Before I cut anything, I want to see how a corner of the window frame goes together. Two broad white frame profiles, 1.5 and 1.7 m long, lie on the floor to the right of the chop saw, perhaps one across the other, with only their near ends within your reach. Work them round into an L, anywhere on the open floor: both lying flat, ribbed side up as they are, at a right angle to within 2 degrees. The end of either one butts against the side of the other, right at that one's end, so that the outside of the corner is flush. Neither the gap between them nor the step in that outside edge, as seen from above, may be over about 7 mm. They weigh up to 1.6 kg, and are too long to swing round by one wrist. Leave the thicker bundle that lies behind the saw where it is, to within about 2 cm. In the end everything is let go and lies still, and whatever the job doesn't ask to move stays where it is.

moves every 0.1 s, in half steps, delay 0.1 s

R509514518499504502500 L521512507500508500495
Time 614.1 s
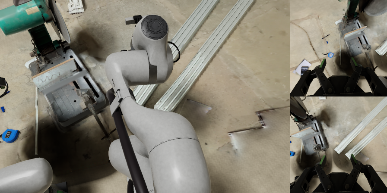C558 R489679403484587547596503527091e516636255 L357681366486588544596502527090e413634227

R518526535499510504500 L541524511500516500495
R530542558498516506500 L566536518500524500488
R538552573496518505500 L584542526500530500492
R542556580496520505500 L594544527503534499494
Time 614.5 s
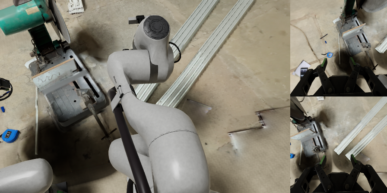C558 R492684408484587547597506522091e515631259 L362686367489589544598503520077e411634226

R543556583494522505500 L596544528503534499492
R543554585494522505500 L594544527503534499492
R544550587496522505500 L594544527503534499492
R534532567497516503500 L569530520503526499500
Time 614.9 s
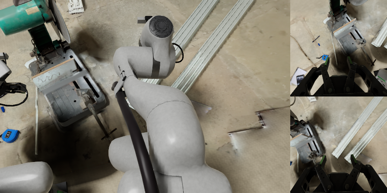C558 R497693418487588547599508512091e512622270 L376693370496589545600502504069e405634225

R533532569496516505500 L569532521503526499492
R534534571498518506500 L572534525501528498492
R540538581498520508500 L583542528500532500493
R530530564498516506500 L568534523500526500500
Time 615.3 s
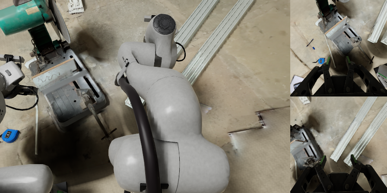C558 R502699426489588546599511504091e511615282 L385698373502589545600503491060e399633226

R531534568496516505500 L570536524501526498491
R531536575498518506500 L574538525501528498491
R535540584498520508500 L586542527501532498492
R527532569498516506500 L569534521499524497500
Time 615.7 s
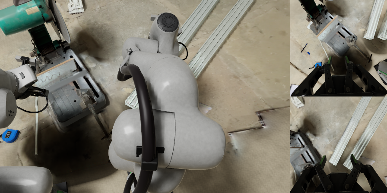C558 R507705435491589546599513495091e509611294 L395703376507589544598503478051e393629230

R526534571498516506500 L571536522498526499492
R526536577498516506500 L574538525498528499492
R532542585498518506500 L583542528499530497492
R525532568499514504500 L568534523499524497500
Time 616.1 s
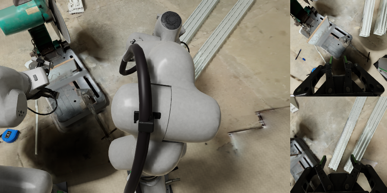C558 R512711443492589545598515487091e508609308 L405709378513590542594503466043e388624236

R527536573499514504500 L570538524499524497492
R531538577499516504500 L574538525499528497492
R535542584500518506500 L583542528499532497494
R529532570501512503500 L566532525499524497500
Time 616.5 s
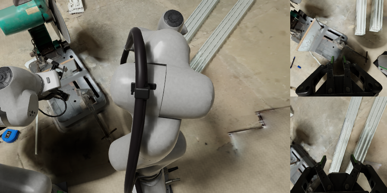C558 R516718451493590544596518478091e506609321 L415715380518590540589503454035e385618246

R531536575499512502500 L567532527499524497491
R533538577499514502500 L572534531499526497491
R538542585499516504500 L584538534499530497493
R530532570500512500500 L566530529498524499500
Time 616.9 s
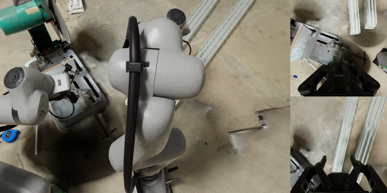C558 R520724460494590543593521470091e503611333 L424720382523590537583502444026e382614257

R532536573500512500500 L568536532496526499491
R534540578499514502500 L571538535498528499491
R538544585499518504500 L581542536499532497494
R533534569499514502500 L564534530498524499500
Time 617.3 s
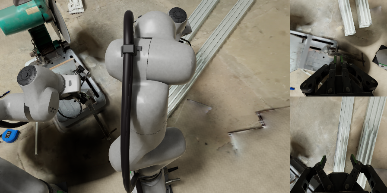C558 R524730468496591542590522462091e500615345 L434726385528590533574501433017e382610270

R534538571499516504500 L561536532498524499491
R531540575498518508500 L563534534500528500491
R535546582497522510500 L571538535500532500492
R525536567498518508500 L556530530500524500500
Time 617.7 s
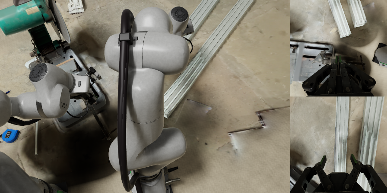C558 R530736477498591542586522454091e498621356 L443731387533590527564500424008e385609282

R526540571498512506500 L556530530501524503491
R525544575498506506500 L558532530501528503491
R529548582 L564534530502532501493
R523536566 L550526526500524500500
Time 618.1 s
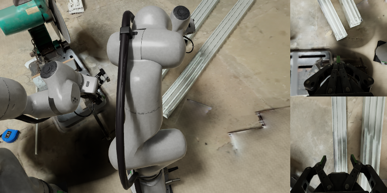C558 R534743485500591540583523450091e498627366 L451736389536590523554500416000e391609292

R525540568 L558534529499516502500
R524542572 L566538529500508500500
R526548579 L580546531
R520536565 L563538526
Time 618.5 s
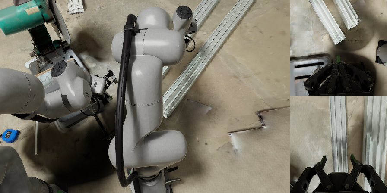C558 R538749493500592540583523448091e499635374 L459741391538590521550499413000e400610298

R518532556 L562544530
R512524548 L560542529
R509518545 L563540528
R506514540 L559538525
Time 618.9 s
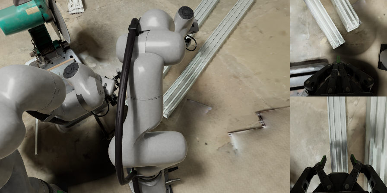C558 R541755499500592540583522448091e501642379 L467747394537591521549500413000e411613304

R504510533 L550532522
R500504525 L542526521
R498500518 L534520517
R496496513 L531514516
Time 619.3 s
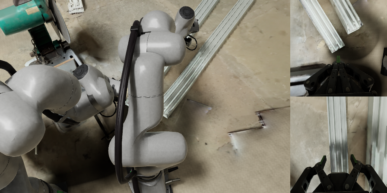C558 R543757502500592540583522449091e502645381 L472752396536591520549500413000e419616307

R495494511 L527512513
R495494509 L527510513
R495494509 L526510512
R496496507 L526510512e511512518
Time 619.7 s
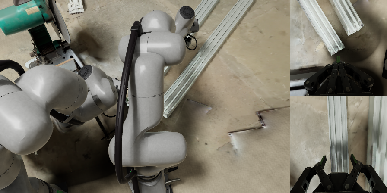C558 R542756503499592540583523449091e502645382 L475754397536591520549500413000e422617309

R498498506 L522508511e508508515
L513504510
L507500513
L505496510
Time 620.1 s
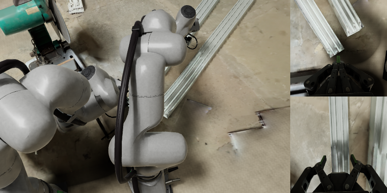C558 R542756503498591540583524450091e503646382 L476755397536591520548500413000e423618310

L505496510
L508496509
L506496508
L503498505
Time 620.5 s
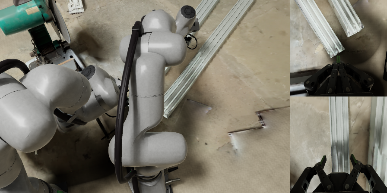C558 R542756503498591540583524450091e503646382 L477754398537591520548500412000e423618310

hold
hold
hold
hold
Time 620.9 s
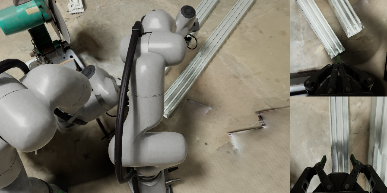C558 R542756503498591540583524450091e503646382 L477754398537591521548500412000e423619311

R502512494 L505504506
R505526491 L508510513
R505538491 L511514518
R507546492 L514518523
R506546495 L516520524
R506544500 L516520524
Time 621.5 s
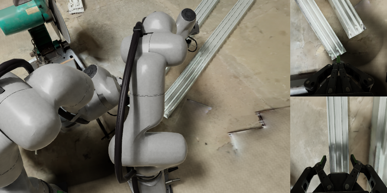C558 R542762502497592539583525450091e504648383 L479756401537590521549501413000e426620312

R501532504 L516518524
R497524510 L516518522
R491512516 L518516522
R488504519 L518518522
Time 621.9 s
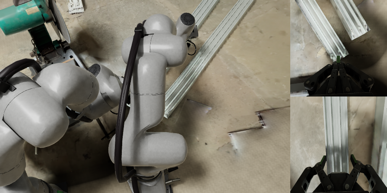C558 R541767502496592539583524450091e504650384 L480759404536591522549502413000e429623315

R491502516504502495500 L519518521
R494502513502502492500 L519516521
R494502513502502492500 L514512515
R495504511498502487500 L515510513
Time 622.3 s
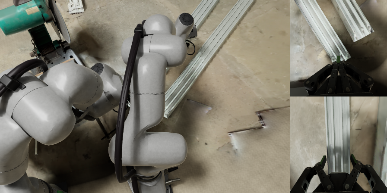C558 R540767503497592539583524450091e503651385 L482761408536591522549502413000e431626317

R495506511493502481500 L513510510
R495508509493504481500 L512506508
R495510509490504478500 L510504503
R497510510489502476500 L508502500
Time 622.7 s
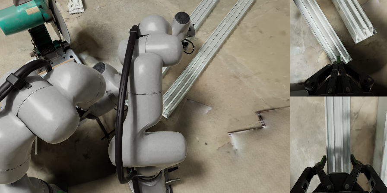C558 R540768503503593537585517450091e499653386 L483762409536591522549502413000e433627319

R498512508486502472500 L507500498
R498512506484502472500 L505498497
R498510506488504477500 L505498497
R498506508494504486500 L503498497
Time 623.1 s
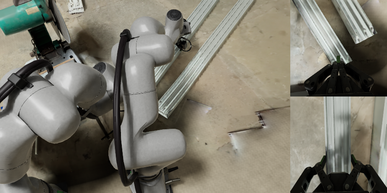C558 R540769503514594530586503449091e494656387 L484763410536591522549501413000e433627319

R498504506496504492500
R498502506
R499500504
hold
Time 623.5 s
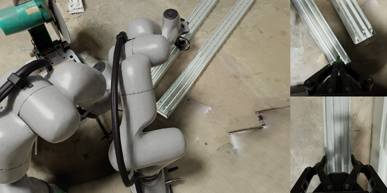C558 R540770503516594529586501449091e491657388 L484763409537591521548500412000e433627319

hold
hold
hold
hold
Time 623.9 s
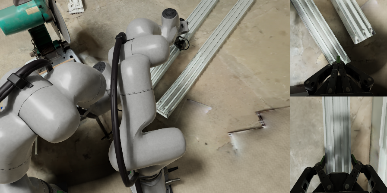C558 R540770504518594528585500448091e491658388 L484763409537591521548500412000e433627319

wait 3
R503506499 L496502501
R503514499 L493504502499502502500
R503520499 L493508502
R503526499 L496510501
R503522499 L497512501
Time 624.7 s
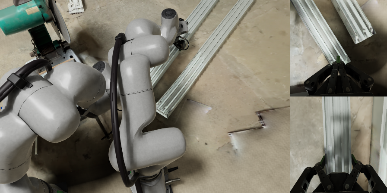C558 R540771504518594528585499448091e490659388 L484763410537591520548500412000e433627319

R504522499 L497514501
R504520501 L497518501
R504516501 L497518501
R504516501 L497518501
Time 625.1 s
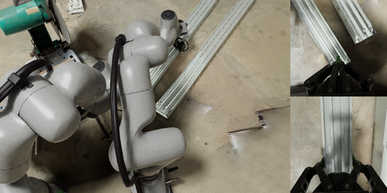C558 R540774503519595527586498448091e490661389 L483763409537591520548500412000e433628319

R504516501 L499516502
R504512501 L501514503
R505510504506502502500 L501512503
R505506504506502502500 L503512503
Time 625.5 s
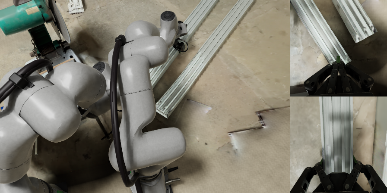C558 R539775503519595526586498448091e490661389 L483764409537591520548500412000e433628320

R505504504506502502500 L503510503
R505504504 L503508503
R503504503 L503504503
R504504501
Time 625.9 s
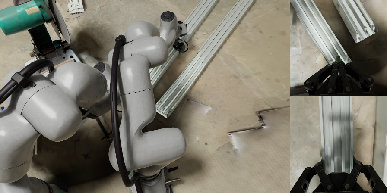C558 R540775504519594528585498448091e490662389 L483766409537591520547500412000e433629320

R503504499
R501502496
R501500496
R499500496
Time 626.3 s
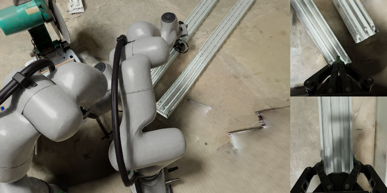C558 R540776504518594529585500447091e491662389 L484766410537591520547500412000e434629321

R499500496
R499500496
R499500496
R499500496
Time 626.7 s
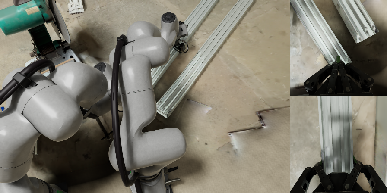C558 R540776504518594529585500447091e491662389 L483766410537591520548500412000e434629321

R499498496
R499498496500500500460
R499498496500500500460
R499498496500500500460
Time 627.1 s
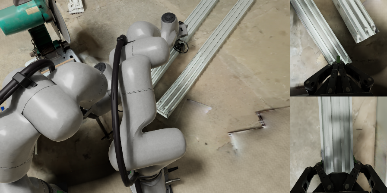C558 R540776504518594529585500447090e491662389 L483766410537591520548500412000e434629321

R499498496500500500460
R499498496500500500460
R499498496
R499498496
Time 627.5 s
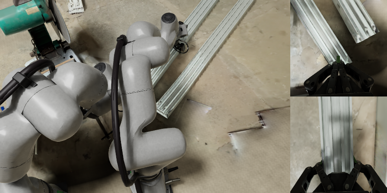C558 R540776504518594529585500447090e491662389 L483766410537591520548500412000e434629321

R499498496
R499498496
R499486496 L499490497
R499472497 L498480499
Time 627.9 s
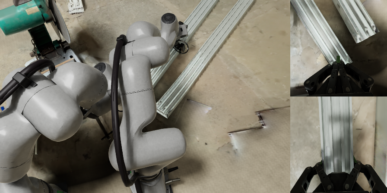C558 R540776504518594529585500447090e491661389 L483766410537591520548500412000e433629321

R500456500 L498464499
R499440504 L499450497501500498500
R498426506 L497440495
R500418508 L497436491
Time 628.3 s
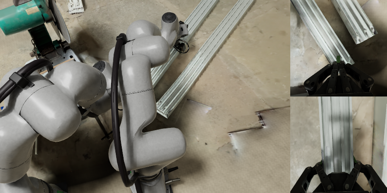C558 R540772503518594529585500447090e491658388 L484761411538590522548501412000e432627319

R500414508 L496436486
R501414509501500496490 L497440484
R501414509 L495446482496500501500
R501416511 L495454482
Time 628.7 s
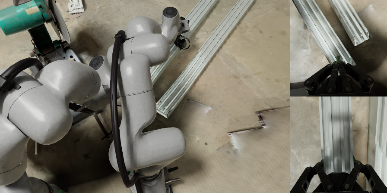C558 R540765502517594529585501447090e491654386 L484752412538589523548503412000e428623316

R501428511 L493472483
R500440513 L493488483
R502450513 L492502485495500503500
R503456516 L494508486495502503500
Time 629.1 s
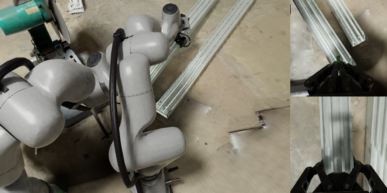C558 R540762502517594529585501448090e490652385 L484747411539589524548502412000e426621313

R505456516 L493510487495502503500
R507456519 L495508490
R507456519 L496508492
R507460519 L496510492
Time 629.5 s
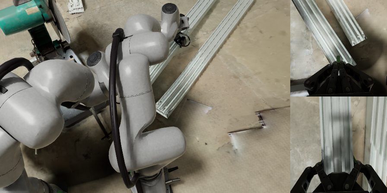C558 R539760502518594528585499448090e490651384 L484747411538590523548502412000e425620313

R507468519 L497512491
R506482514 L499512491
R503496511 L500510494
R500506508 L501506498
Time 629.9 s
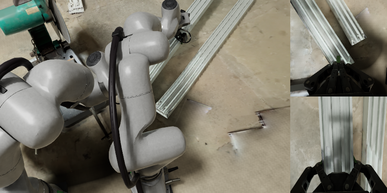C558 R540755503519594530585499448090e490649383 L483748410538590521547501412000e425620313

R498512506
R498512506 L503500503
R498510506 L505500504
R498510506 L505500504
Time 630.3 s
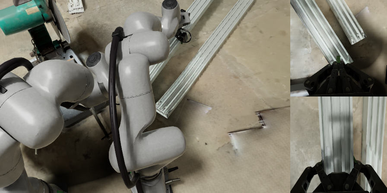C558 R540755503519594529585499448089e490649383 L483748409538590521547501412000e425620313

R500508506 L505498504
R500506506 L505498504
R500502506 L505498504
R501500504 L505498506
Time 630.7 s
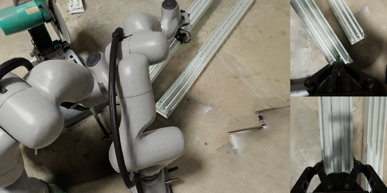C558 R540756503519594529585499448089e490650384 L483748409538590521547501412000e425620313

L505498506
L503500505
L503500503
hold
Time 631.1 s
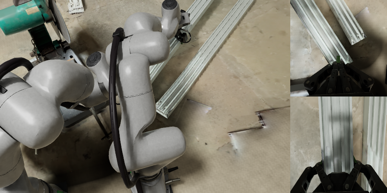C558 R541756504519594530585499448089e490650384 L483748410538590521547501412000e426620313

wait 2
R511500491502504501490
R524500482502508501490 L504500499500504500500
R547500462502514501490 L505500497501510498500
R567500446500520500490 L506500494501514498500
R556500448500518500490 L504500495499510497500
R561494439500518500490 L504498493499512496500
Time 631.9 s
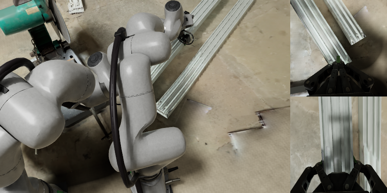C558 R548757501522593529581499441089e492650384 L485748409538590521543502410000e426621313

R561490433500518500490 L504498493497512495500
R564486423499520502490 L507498490497514495500
R547484437499514502490 L504498493495510494500
R547484431499516502490 L505498491496510492500
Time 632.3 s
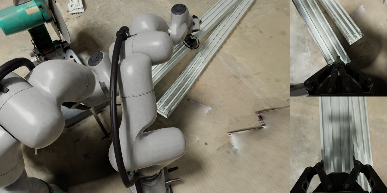C558 R558758494525593526575498434089e493649383 L486748408539590519538503407000e426621313

R548484425499516502490 L505498489496512492500
R555486417499518502490 L507500485496514492500
R544486426499516502490 L506498487495512494500
R546486420499516502490 L506498487496512492500
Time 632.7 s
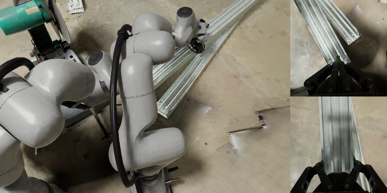C558 R566758486528593524569498428089e495646382 L487748407541590516532502405000e426621313

R547484416501516503490 L509498486496512492500
R551484409501518503490 L509496484496512492500
R541484423501516504490 L507496490498510493500
R542484419501516504490 L507494490498510493500
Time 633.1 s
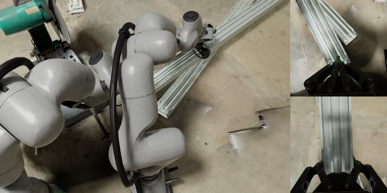C558 R575758477530593521563497422089e496644380 L489749405543589513526501403000e426621313

R541486414499516504490 L510494487498512493500
R544486405499518504490 L511494485496512492500
R534484418499514504490 L508494488496510492500
R533484414501516504490 L508494488496510492500
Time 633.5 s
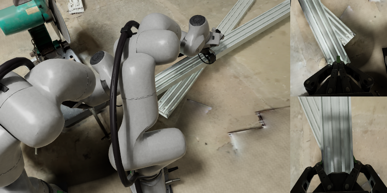C558 R583758468532593518556497417089e498641379 L491749403544589510520501402000e426621313

R534484412501516504490 L509494486498512493500
R537484402501518503490 L512496483498512493500
R528484417501514504490 L509494486498510493500
R527484412501516504490 L509494486496510492500
